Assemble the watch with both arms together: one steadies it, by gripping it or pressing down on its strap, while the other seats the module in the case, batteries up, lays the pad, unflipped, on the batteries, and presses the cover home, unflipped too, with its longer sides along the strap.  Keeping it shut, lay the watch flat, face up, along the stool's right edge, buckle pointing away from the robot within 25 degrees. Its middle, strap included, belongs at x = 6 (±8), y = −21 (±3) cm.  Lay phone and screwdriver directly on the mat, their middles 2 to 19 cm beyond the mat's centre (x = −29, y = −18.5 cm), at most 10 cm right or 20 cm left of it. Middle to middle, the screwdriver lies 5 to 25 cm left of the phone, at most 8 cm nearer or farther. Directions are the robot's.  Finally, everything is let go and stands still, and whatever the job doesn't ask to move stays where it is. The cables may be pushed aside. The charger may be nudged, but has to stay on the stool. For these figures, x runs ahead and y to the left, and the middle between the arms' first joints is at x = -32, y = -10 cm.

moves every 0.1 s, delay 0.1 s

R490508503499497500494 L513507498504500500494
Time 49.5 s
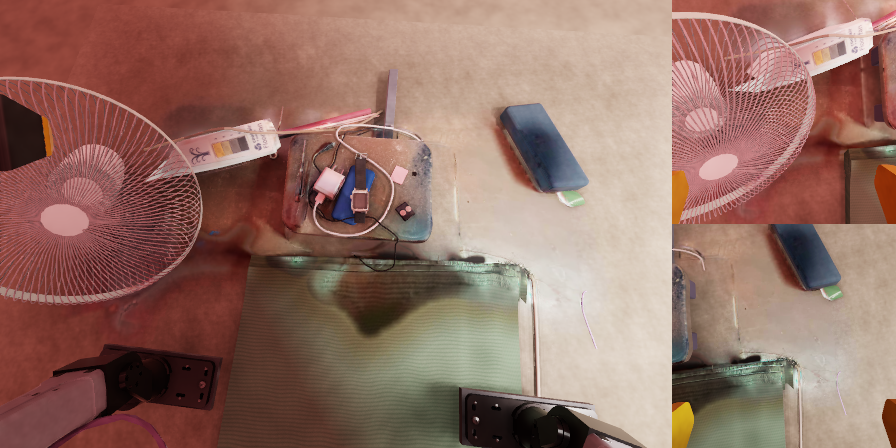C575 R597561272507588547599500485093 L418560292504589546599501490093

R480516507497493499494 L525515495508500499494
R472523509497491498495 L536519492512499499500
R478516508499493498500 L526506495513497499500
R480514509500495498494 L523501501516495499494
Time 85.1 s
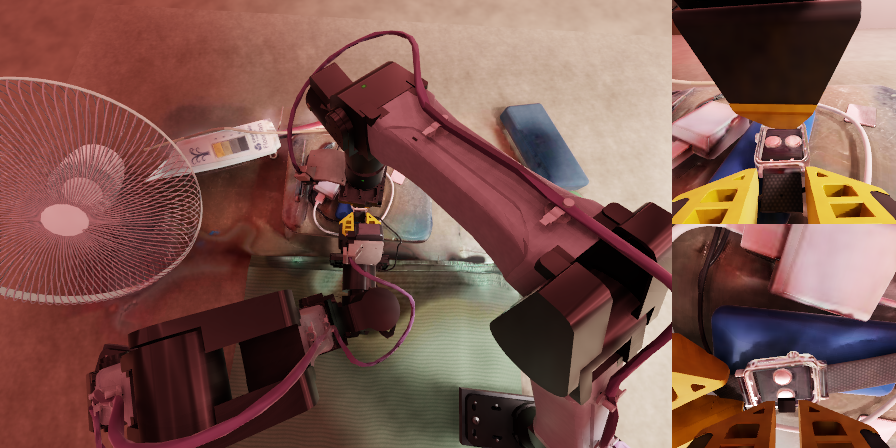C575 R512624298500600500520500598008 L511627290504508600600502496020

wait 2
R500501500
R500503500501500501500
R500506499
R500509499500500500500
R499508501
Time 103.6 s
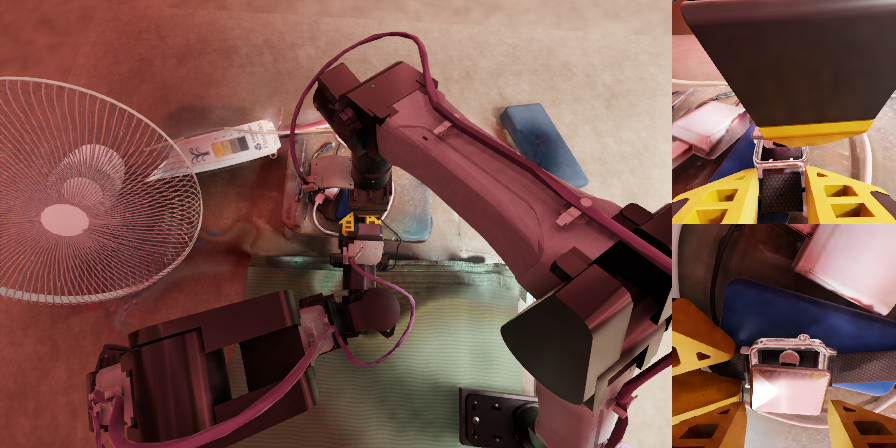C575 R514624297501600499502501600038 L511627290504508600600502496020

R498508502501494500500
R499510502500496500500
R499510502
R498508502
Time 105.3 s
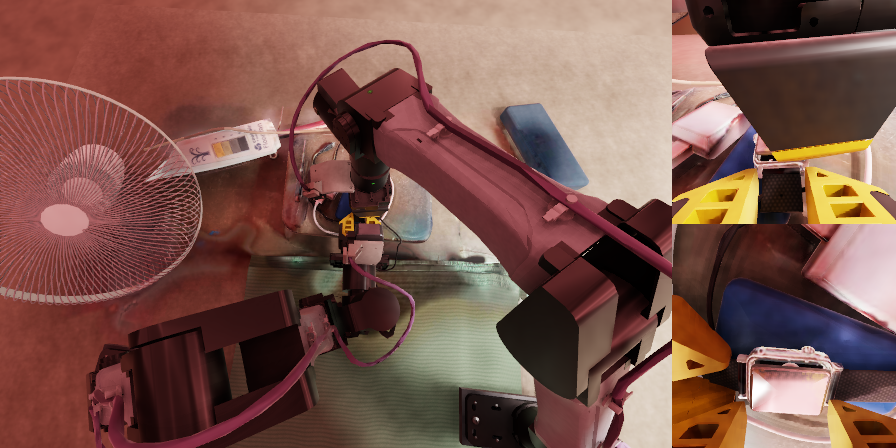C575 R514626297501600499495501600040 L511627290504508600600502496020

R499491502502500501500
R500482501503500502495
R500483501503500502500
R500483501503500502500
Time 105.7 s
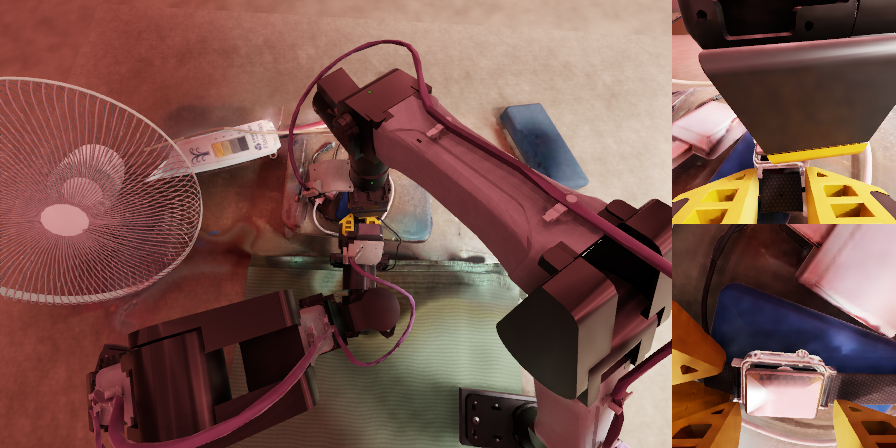C575 R514626298500600500495500600043 L511627290504508600600502496020

R500483501503500502500
R500483501503500502500
R500483502503500502500
R500484501503500502500
R500485501503500501500
R500490501
R501497500
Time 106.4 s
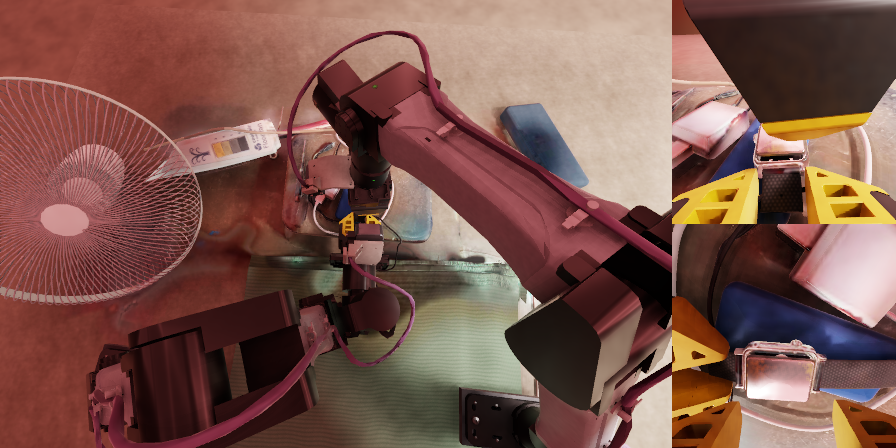C575 R514623298498600503495497600043 L511627290504508600600502496020

R501502499
R501502499
R501502499
R501502499
R501502499
R501502499
R501502499
R501502499
R501502499
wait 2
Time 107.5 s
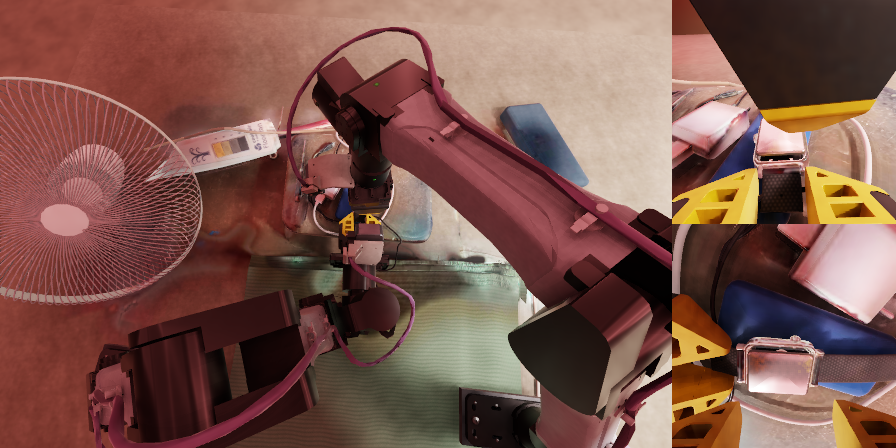C575 R514622298498600503495497600043 L511627290504508600600502496020

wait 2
R498502500499500500494
R496503499499500500494
R494504498499500500488
R494507497499500500488
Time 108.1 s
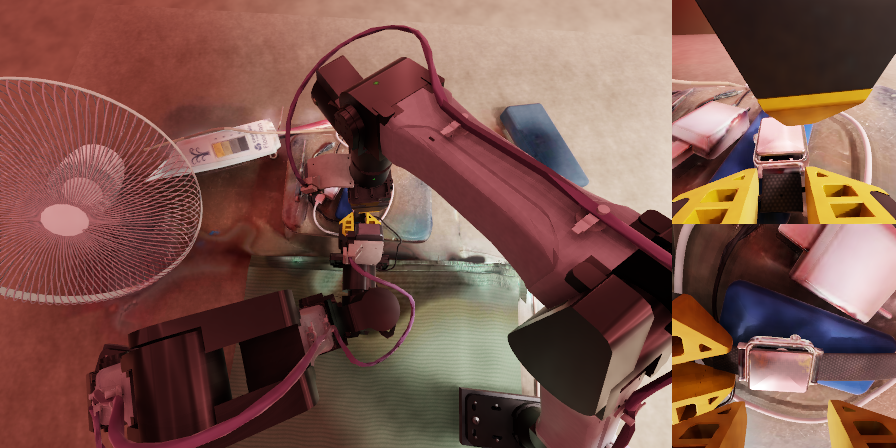C575 R513621298498600503495496600036 L511626290504508600600502496020

R496511497498501499488
R498514498497502499488
R500514499497502499488
R501516500497502498489
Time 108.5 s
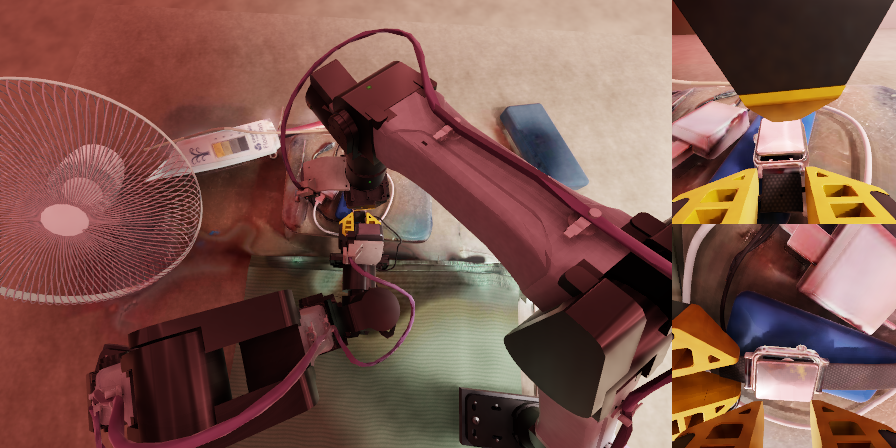C575 R512622297499600503494497600017 L511626290504508600600502496020

R501515500497501499493
R500513500498501499500
R501514500498501499500
R501515499497501499500
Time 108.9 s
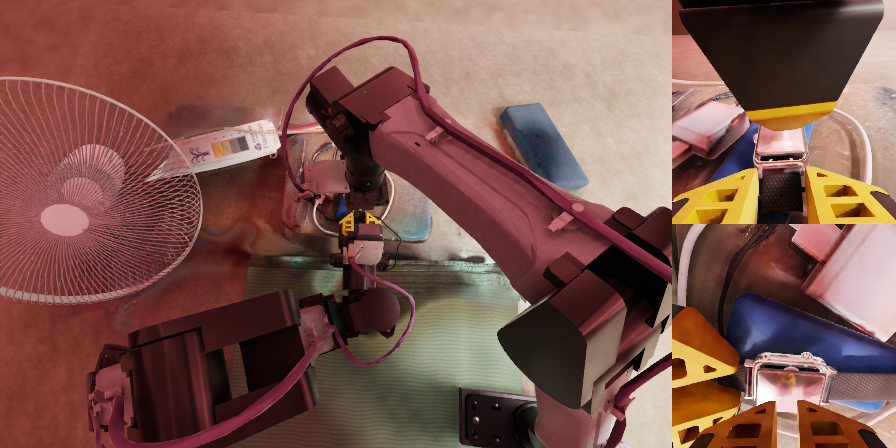C575 R512624297500600501494499600006 L511626290504508600600502496020

R501515499497501499500
R501514499497501499500
R500511500
R500509500
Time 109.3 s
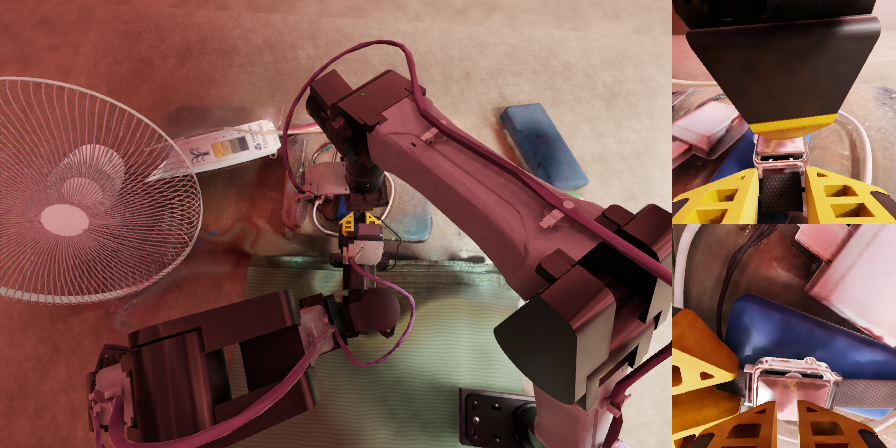C575 R512626297501600500494500600006 L511626290504508600600502496020

R500509500
R500508500
R500508500
R500507500
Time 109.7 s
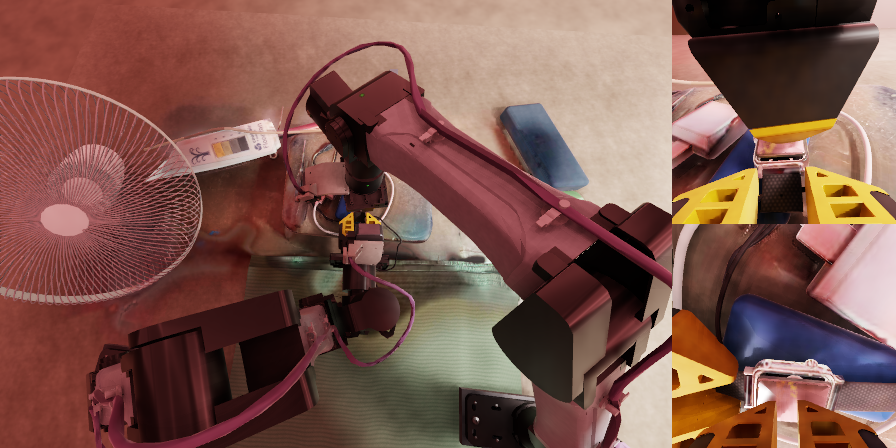C575 R512626297501600500494500600006 L511626290504508600600502496020

R500506500
R500504500
R500504500
R500503500
R500503500
R499503500
R499503500
R499503500
R499503500
R499503500
R499502500
R499502500
R498495501501500501500
R498488501503500502500
R497482503505500503500
R497475504506500504500
R498476504506501504500
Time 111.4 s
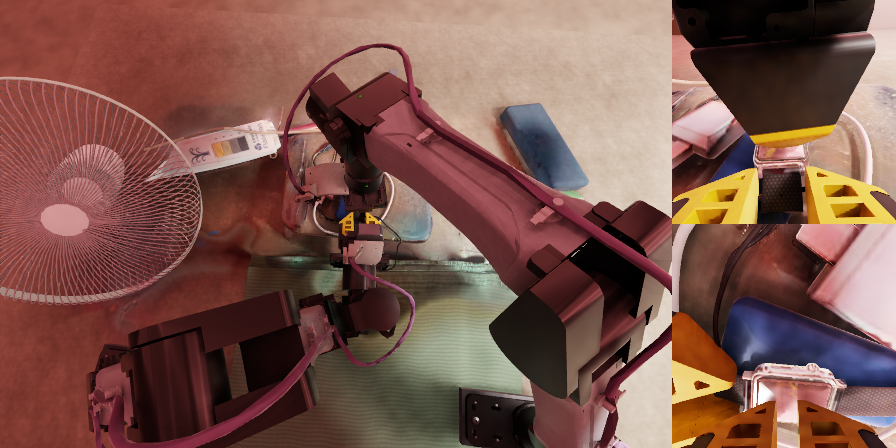C575 R512627297501600499495501600006 L511627290504508600600502496020

R498476504506501504500
R498476504506500504500
R498476504506500504500
R498476504506500504500
R498477503505500504500
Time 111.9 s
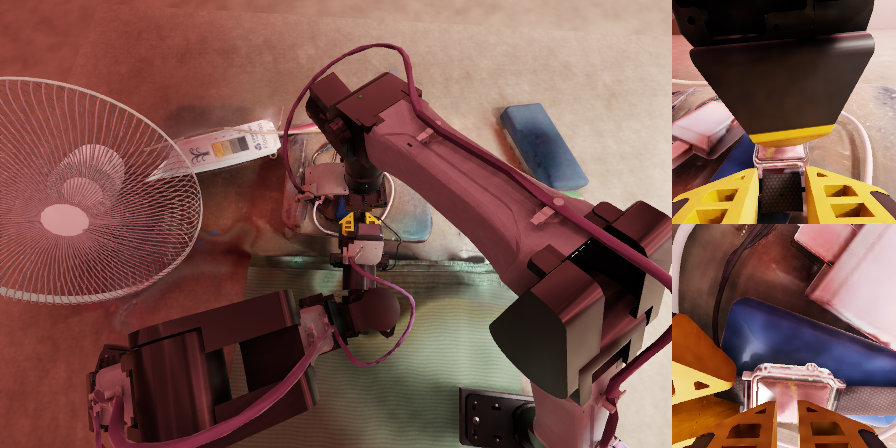C575 R512627297501600499495501600006 L511627290504508600600502496020

R498478503505500503500
R498483502504500502500
R499492501
hold
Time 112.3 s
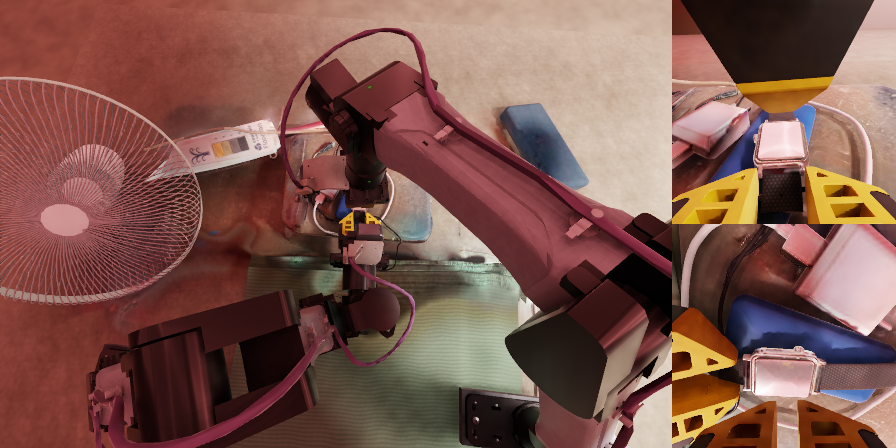C575 R511621298497600504495496600006 L511627290504508600600502496020

R501502500
R501502500
R501502500
R501502500
R501502500
R501502500
R501502500
R501502500
R501502500
R506494499496506504500 L500500500500500500490
R512486498492511508500
R515478496489516513500
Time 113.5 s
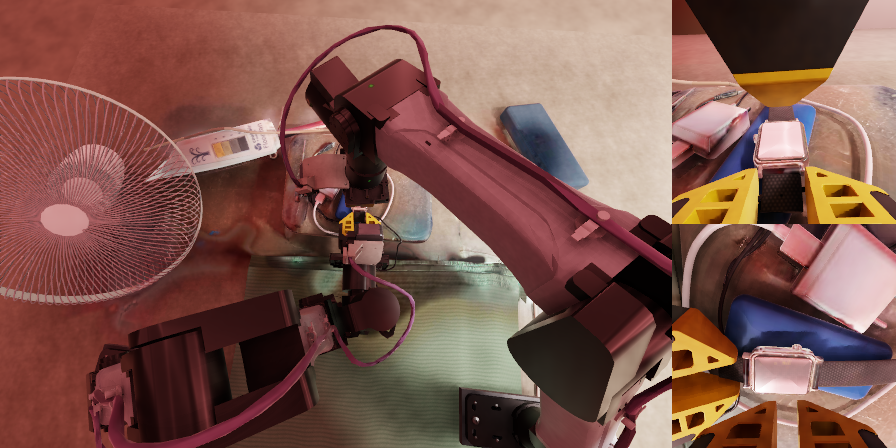C575 R511620298496600504497496600006 L511626290504508600600502496020

R519470494486519516500
R519467491486520517500 L500493500
R515467486485519518500 L500487500
R512474482485519519506 L500480500
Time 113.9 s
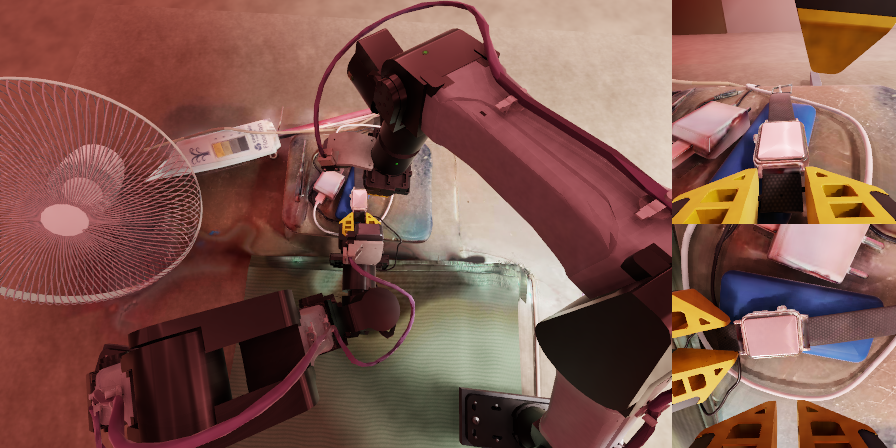C575 R518616299484599497516506599006 L511626290504508600600502496020

R512481480483519519506 L500473500
R512486480483519519510 L501468500500500497490
R511487485484519519506 L502464501500500493490
R510486486485519520509 L504463501498500483490
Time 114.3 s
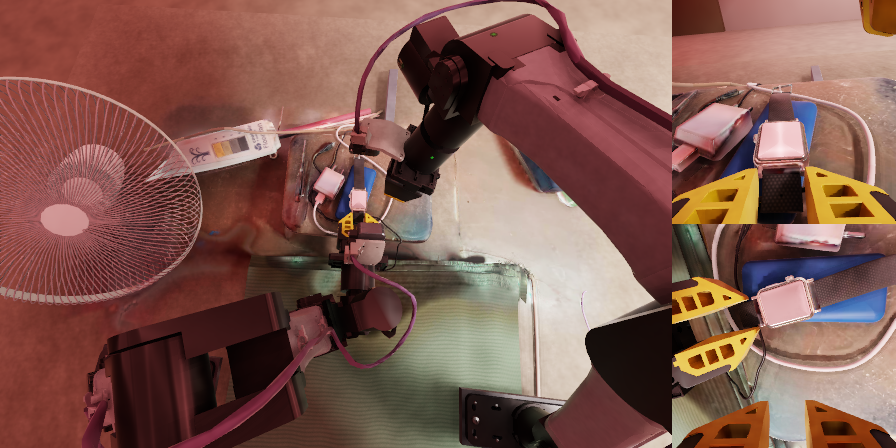C575 R525612295469594488534523591015 L511626290505511599600508494020

R508484489487520521506 L505463502497501474490
R507483491489520522509 L505465502495501468490
R507482493490520522506 L504467503495500466490
R506482495490520522509 L504469503494500465490
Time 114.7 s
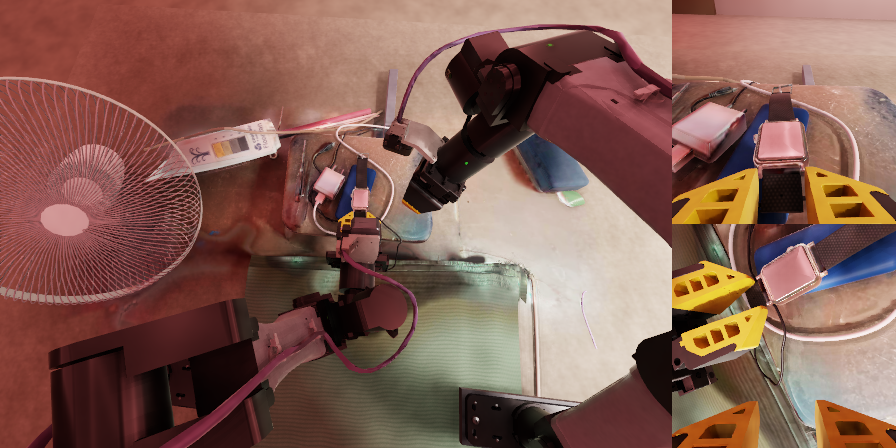C575 R531611291452586483547541578026 L511623289509517598599493493020

R507483496490520522506 L504468503494500464490
R506483497490520522509 L505467503494501463490
R505483497490520522506 L506467503494501463490
R502482499491520522509 L507467503495501463490
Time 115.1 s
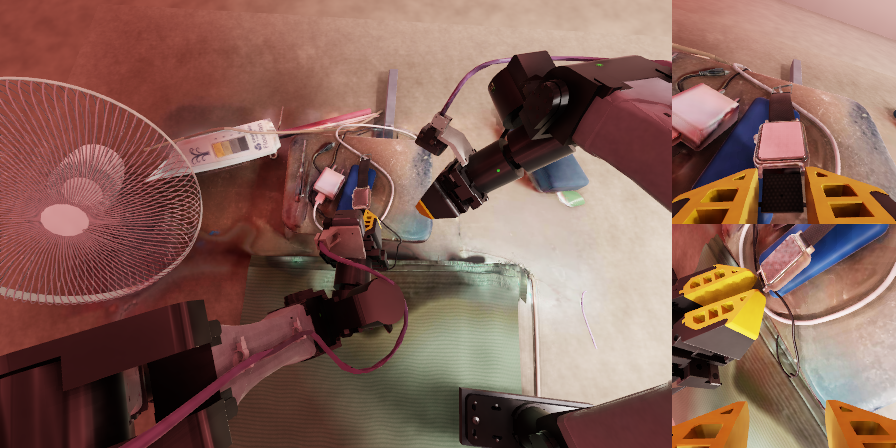C575 R536610289437576486555557561036 L511621290514523596594467495020

R500482501491520522506 L508467503495501463490
R497482503491520522506 L508466502495502463490
R495482505491520522500 L508466502494502463490
R493482506492520522500 L509465502494503463490
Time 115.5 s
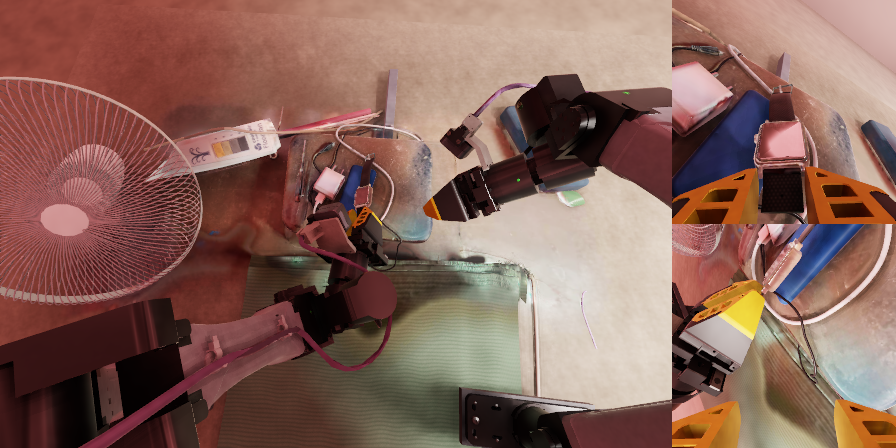C575 R538610287424564492556572541045 L511620290520527594582442499020

R492481508492521522500 L510464502495503463490
R491481510492521522500 L510464501495503463490
R491480513492521522500 L510463501495503462490
R490481515493521522505 L511462501495503462490
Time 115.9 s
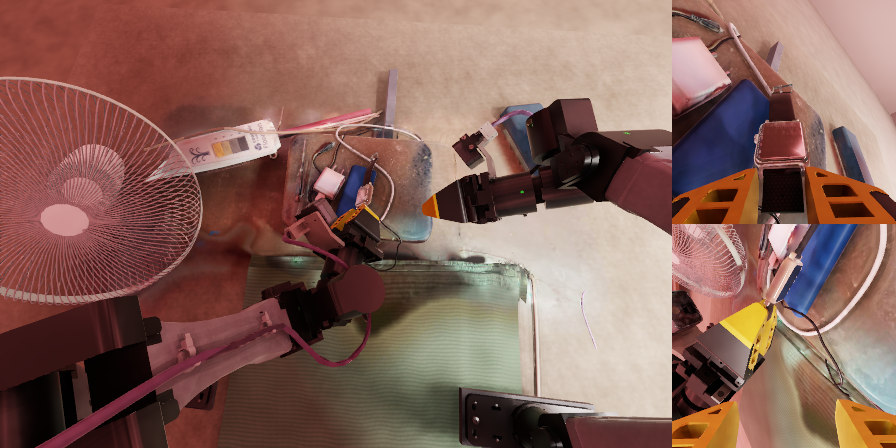C575 R537610286415552503552583519046 L511619291527530591565424506020

R490480517493521522505 L512460501496504461490
R490479518494521522505 L513459501496504461490
R489477520495520522500 L512458501496504460490
R489476520496519522500 L512456501497504460490
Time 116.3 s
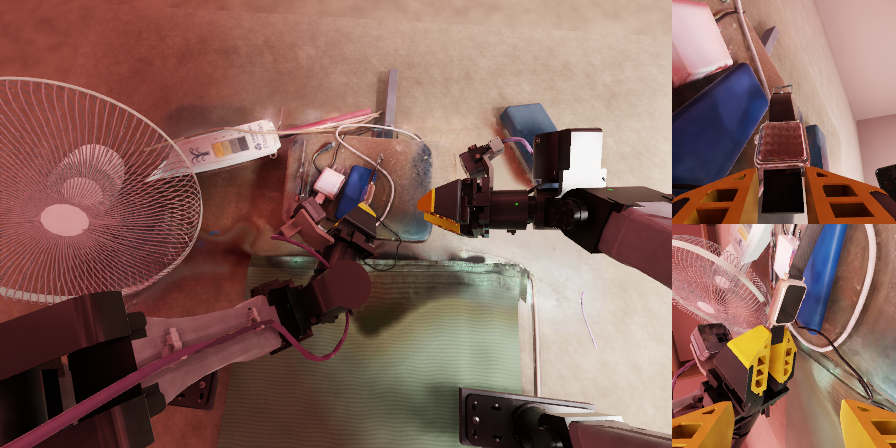C575 R535611287411541518541591495051 L511619290536531588543411514020

R488474520497519521500 L511453502497503460490
R487472518498518521500 L511448504498502458490
R488471518499519519500 L512445505499501457490
R492471518503514514500 L511446505502500464490
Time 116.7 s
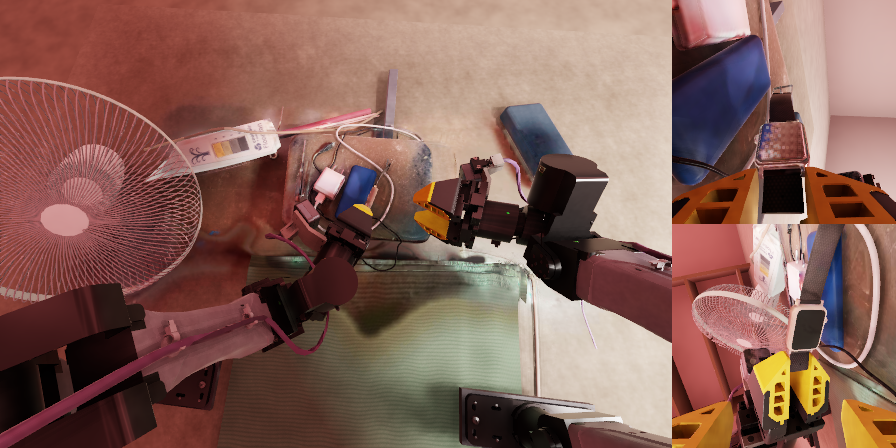C575 R533611289410529533521595475052 L512619290545531584520405524020

R496475516506509509500 L509448505505500472490
R498480514507505506500 L507452504507500479490
R499487509506502503500 L505455505507499483490
R499492505505501502500 L505456505508499485490
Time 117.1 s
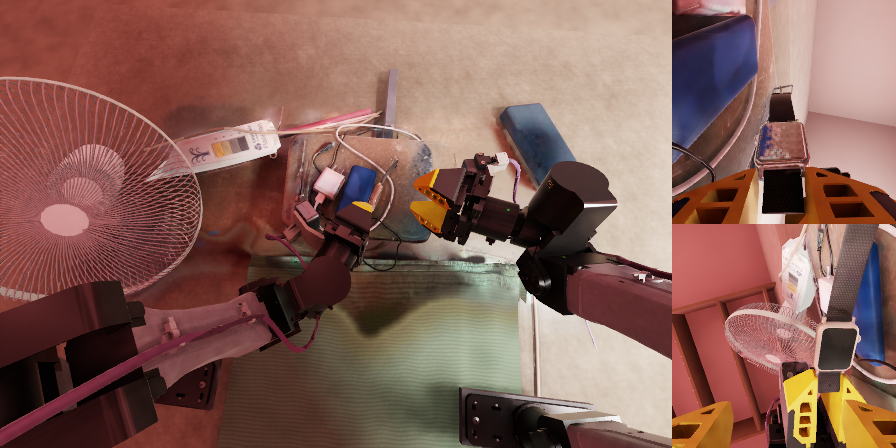C575 R531606292412521542510596473052 L513617290549527583506404528020

R498495504505500501500 L505456505508499486490
R499496503505500500500 L504458505508499487490
R499499502503500500500 L504463505507499489490
L503475503505499492490
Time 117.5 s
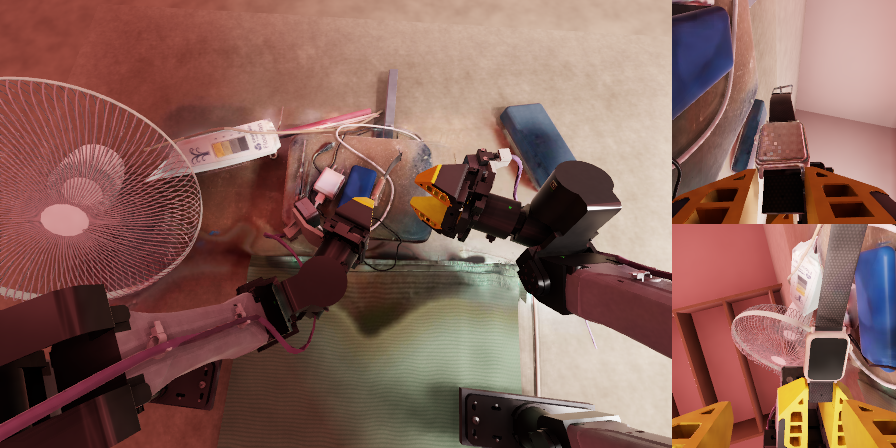C575 R531604293412519543509597476052 L514611290551521584499403525020

L502487502503499496490
L501494502
L501497502
L501498501
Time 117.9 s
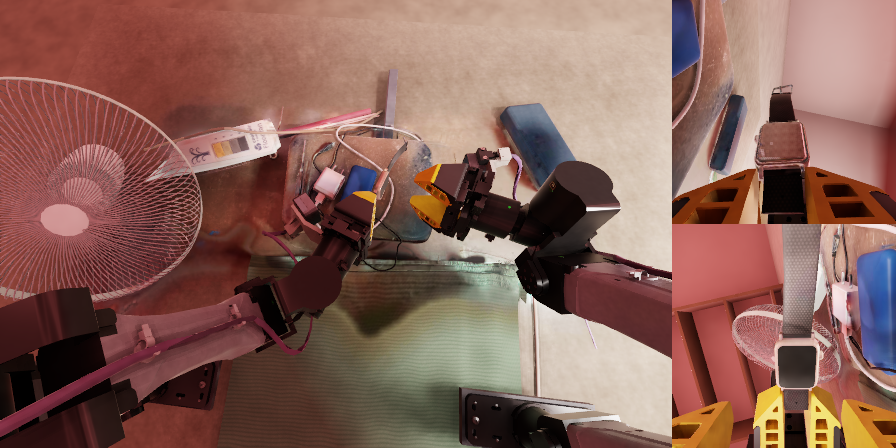C575 R531604294412518544509597477052 L515607291552516584493403523020

hold
hold
hold
hold
